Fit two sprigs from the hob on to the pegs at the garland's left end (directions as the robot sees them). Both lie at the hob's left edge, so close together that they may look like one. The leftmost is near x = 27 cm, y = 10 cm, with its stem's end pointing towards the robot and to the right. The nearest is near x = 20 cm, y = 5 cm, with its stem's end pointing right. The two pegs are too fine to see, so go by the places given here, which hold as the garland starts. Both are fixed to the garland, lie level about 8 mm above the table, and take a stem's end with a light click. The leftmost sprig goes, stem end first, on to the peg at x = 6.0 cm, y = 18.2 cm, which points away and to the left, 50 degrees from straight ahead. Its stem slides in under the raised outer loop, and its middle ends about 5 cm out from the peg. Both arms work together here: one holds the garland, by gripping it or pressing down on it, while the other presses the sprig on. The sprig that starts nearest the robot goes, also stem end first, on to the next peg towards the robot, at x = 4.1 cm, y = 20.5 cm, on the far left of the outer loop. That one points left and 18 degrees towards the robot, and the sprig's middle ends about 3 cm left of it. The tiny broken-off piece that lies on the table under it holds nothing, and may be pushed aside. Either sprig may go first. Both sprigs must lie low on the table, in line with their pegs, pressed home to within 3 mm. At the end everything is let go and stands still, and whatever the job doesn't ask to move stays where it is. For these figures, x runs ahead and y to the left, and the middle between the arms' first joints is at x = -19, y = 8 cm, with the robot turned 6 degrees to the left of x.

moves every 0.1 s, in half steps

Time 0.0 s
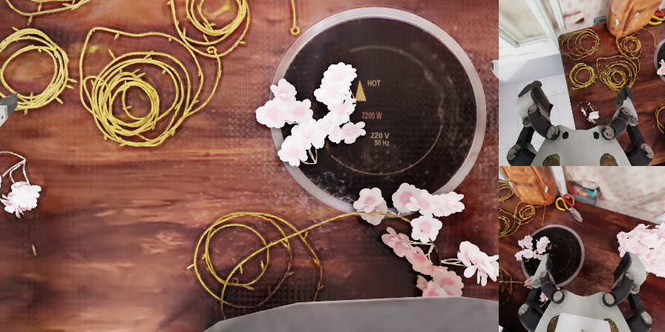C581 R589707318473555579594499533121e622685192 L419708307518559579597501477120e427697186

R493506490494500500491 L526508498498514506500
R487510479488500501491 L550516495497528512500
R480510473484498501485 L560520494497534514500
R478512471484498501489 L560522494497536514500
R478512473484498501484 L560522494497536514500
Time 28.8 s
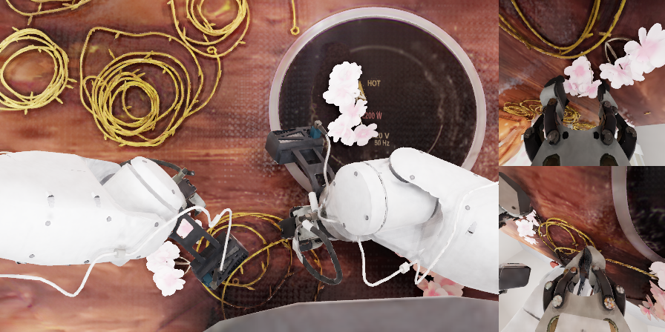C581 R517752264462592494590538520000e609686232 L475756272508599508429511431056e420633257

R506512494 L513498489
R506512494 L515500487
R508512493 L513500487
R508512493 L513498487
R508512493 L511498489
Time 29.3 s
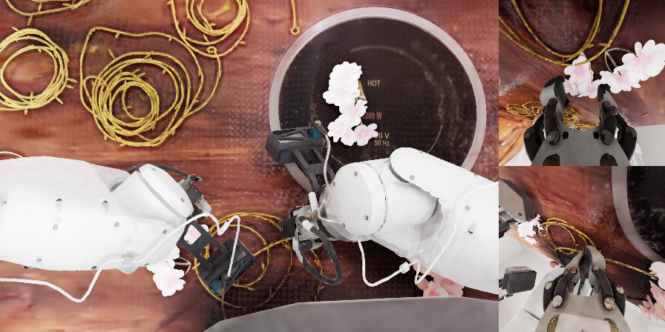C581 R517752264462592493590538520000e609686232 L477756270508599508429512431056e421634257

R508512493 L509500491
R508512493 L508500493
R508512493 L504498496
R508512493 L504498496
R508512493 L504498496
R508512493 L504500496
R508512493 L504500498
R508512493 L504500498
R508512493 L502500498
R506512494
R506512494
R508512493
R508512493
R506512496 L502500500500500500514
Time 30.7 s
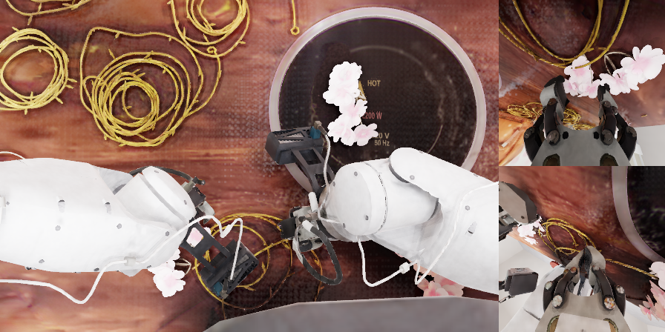C581 R517752264462592493590538520000e609686232 L478756269508599508429511431056e421634258

R506512496 L502500502500500500511
R508512493 L498498504500500500507
R508512495 L492496507
R500502496 L490468503
R494494498 L488442501
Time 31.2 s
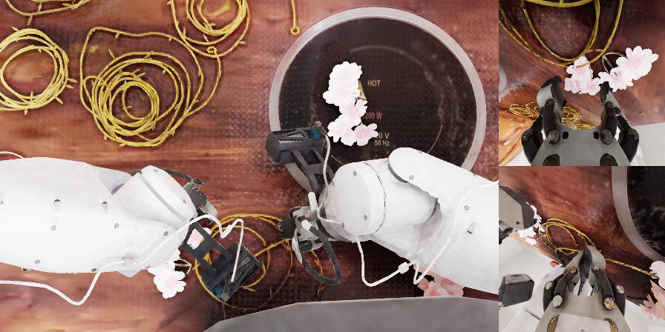C581 R517752264463593493591538520000e609686232 L479752268509599506429511431066e420631257

R500464500 L488422503
R506436504 L486412505
R515440507 L491444509e471472482
R519462509 L495482512e485498491
R520476505 L494500506
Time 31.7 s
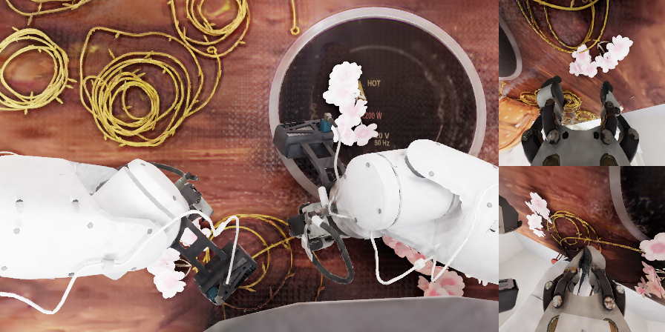C581 R519742264464593492591537520000e612682234 L478740267510599507429511431066e414623254

R514480505 L494500506
R510484505 L492500507
R510486503 L492500507
R510488503 L494500504
R508488503 L496500502
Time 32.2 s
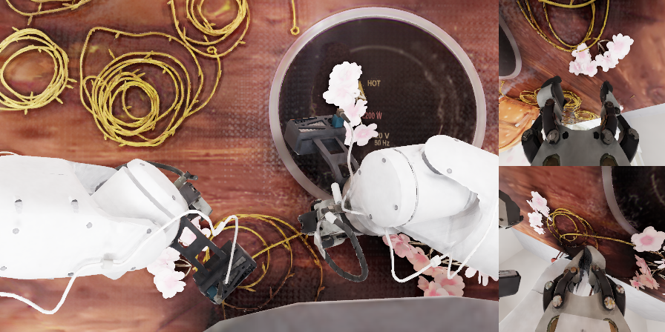C581 R522739264464593492591537520000e615680234 L477740267509599507429512431066e414623254

R506488504
R506488502
R504492502
R500496502
hold
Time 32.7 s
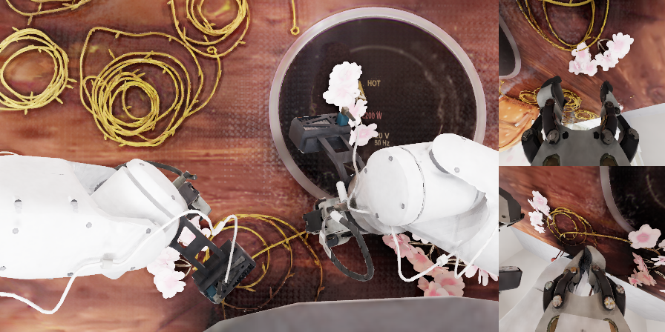C581 R524737264464593493591537520000e616679234 L477740268509599507429511431066e414623254

hold
hold
hold
hold
hold
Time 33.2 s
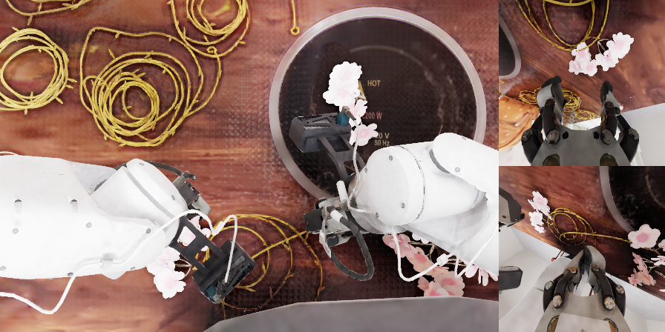C581 R524737264464593493591537520000e616679234 L477740268509599507429511431066e414623254

hold
hold
hold
hold
hold
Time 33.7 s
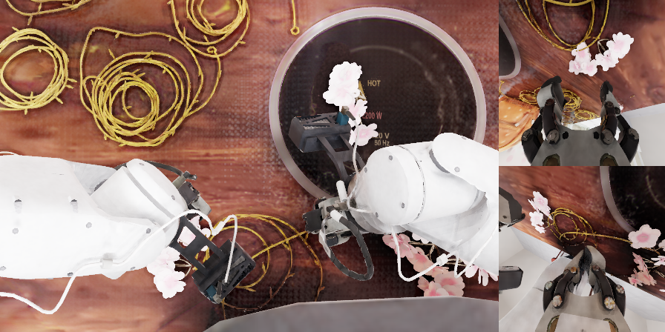C581 R524737264464593493591537520000e616679234 L477740268509599507429511431066e414623254

done
